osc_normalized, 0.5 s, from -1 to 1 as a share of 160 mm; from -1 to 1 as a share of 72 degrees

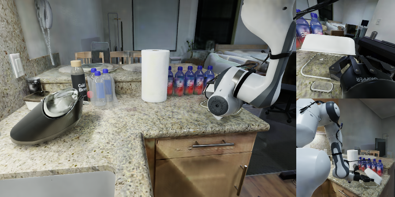R 552 -89 70, 55 -80 -22, -79 -59 17, 19. Camera -73 533 360, 91 -23 -36, -24 -97 1

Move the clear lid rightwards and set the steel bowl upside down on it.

[-0.002, 0.001, -0.001, 0.005, 0.001, 0.001, 0.40]
